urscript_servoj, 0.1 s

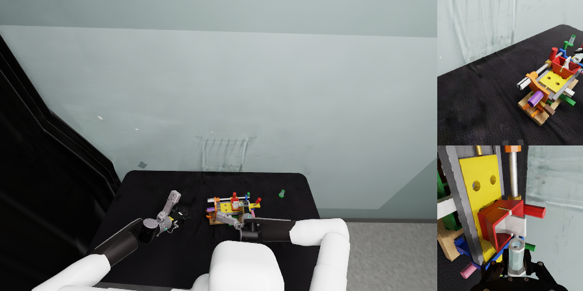R joints 86 28 -115 -107 61 64 -45, 518 -71 148, 84 2 -54, 54 2 84, 20. L joints -87 89 111 -123 -79 17 4, 432 235 177, 66 -42 -62, -54 -84 0, 13. Camera -79 65 1197, 70 2 -71, 5 -100 3
servoj([1.5001, 0.4816, -2.0107, -1.8740, 1.0634, 1.1203, -0.7838]) # right
rq_move(180) # right
servoj([-1.5239, 1.5594, 1.9440, -2.1388, -1.3815, 0.3025, 0.0730]) # left
rq_move(207) # left

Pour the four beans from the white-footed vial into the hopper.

servoj([1.5309, 0.4207, -2.0545, -1.8551, 1.1290, 1.1785, -0.8558]) # right
rq_move(255) # right
rq_move(206) # left
